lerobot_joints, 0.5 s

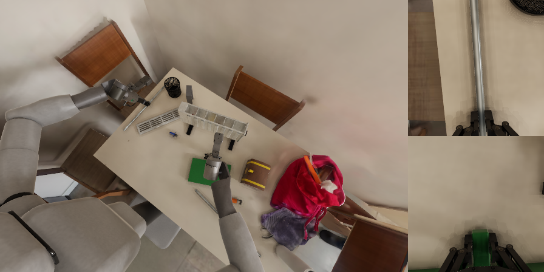R joints 67 39 -91 -89 111 46 -40, 484 -129 14, 32 15 -94, 42 -91 0, 20. L joints -63 57 80 -75 -108 51 28, 517 378 11, 32 0 -95, -1 -100 0, 8. Camera 353 -161 871, 22 16 -96, 58 -81 0
{"right_j1.pos": 67.2, "right_j2.pos": 39.4, "right_j3.pos": -91.1, "right_j4.pos": -89.3, "right_j5.pos": 111.4, "right_j6.pos": 45.6, "right_j7.pos": -40.1, "right_grip.pos": 28, "left_j1.pos": -63.4, "left_j2.pos": 56.7, "left_j3.pos": 80.2, "left_j4.pos": -74.6, "left_j5.pos": -107.5, "left_j6.pos": 51.1, "left_j7.pos": 28.2, "left_grip.pos": 12}

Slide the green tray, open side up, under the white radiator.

{"right_j1.pos": 66.6, "right_j2.pos": 42.9, "right_j3.pos": -90.8, "right_j4.pos": -95.3, "right_j5.pos": 109.2, "right_j6.pos": 40.9, "right_j7.pos": -41.0, "right_grip.pos": 18, "left_j1.pos": -63.3, "left_j2.pos": 56.6, "left_j3.pos": 80.4, "left_j4.pos": -74.4, "left_j5.pos": -107.4, "left_j6.pos": 51.3, "left_j7.pos": 28.0, "left_grip.pos": 0}
